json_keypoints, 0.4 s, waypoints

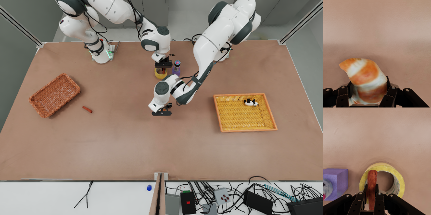R 180 33 69, 0 0 -100, 4 -100 0, 18. L 517 14 45, -4 -3 -100, 0 -100 3, 60. Camera 822 25 938, -33 -1 -94, 0 100 -1
{"right": {"points": [180.2, 32.5, 189.1, 179.7, 51.6, 69.2, 181.0, 13.5, 69.1]}, "left": {"points": [521.4, 17.5, 165.3, 516.9, -25.8, 46.4, 516.9, 54.7, 44.4]}}

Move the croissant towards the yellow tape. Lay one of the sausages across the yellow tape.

{"right": {"points": [179.6, 30.5, 190.2, 179.4, 44.8, 70.2, 180.4, 16.1, 70.2]}, "left": {"points": [529.8, 4.0, 140.0, 530.0, -35.0, 19.7, 528.3, 44.9, 20.3]}}
